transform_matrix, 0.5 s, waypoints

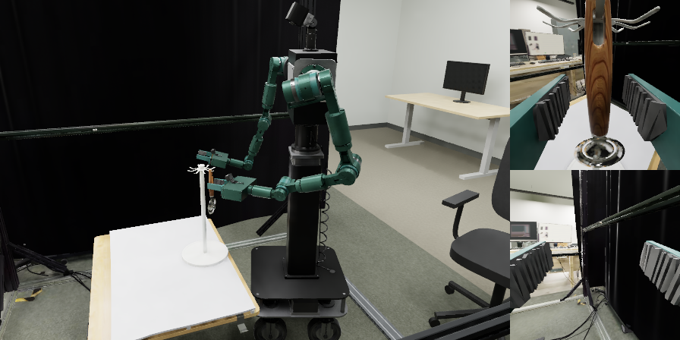R 543 -476 266, 97 0 25, 0 -100 0, 80. L 391 207 355, 91 -41 -1, -41 -91 0, 48. Base. Camera 226 1690 957, -1 -94 -34, -100 1 0
right matrix: -0.250 -0.002 0.968 0.543 0.000 -1.000 -0.002 -0.476 0.968 0.000 0.250 0.266; gripper: 0.080
left matrix: 0.005 -0.409 0.913 0.391 -0.005 -0.913 -0.409 0.207 1.000 -0.003 -0.006 0.355; gripper: 0.048
base: 0.000 0.000 0.000

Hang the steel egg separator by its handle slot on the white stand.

right matrix: -0.250 -0.002 0.968 0.543 0.002 -1.000 -0.001 -0.476 0.968 0.002 0.250 0.266
left matrix: -0.001 -0.408 0.913 0.349 -0.002 -0.913 -0.408 0.226 1.000 -0.003 0.000 0.386
base: 0.000 0.000 -0.001
